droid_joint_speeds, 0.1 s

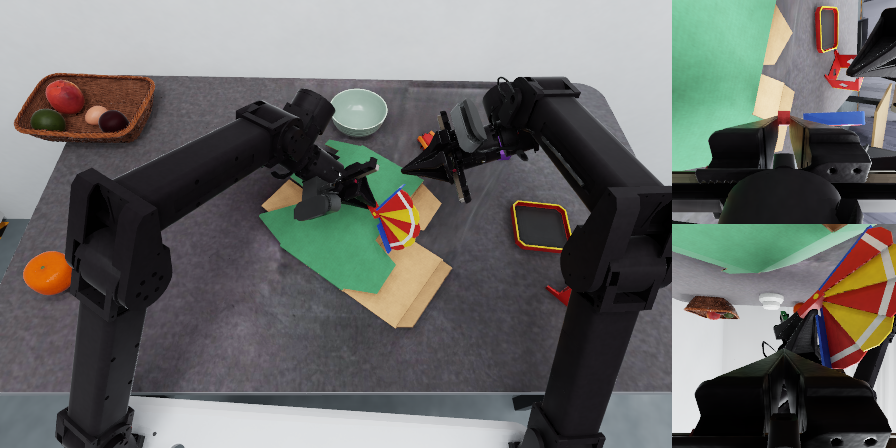R joints 3 124 112 -76 -63 -91, 415 -122 196, -7 89 -45, -100 -9 -3, 0. L joints -30 126 109 -47 43 153, 380 -60 147, -9 -75 -66, -21 -63 75, 12. Camera -18 5 717, 53 -1 -85, 2 -100 3

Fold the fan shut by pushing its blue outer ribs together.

[0.29, -0.01, -0.13, 0.26, -0.14, 0.20, 1.00, 0.01, -0.01, -0.02, 0.04, -0.01, -0.07, 1.00]
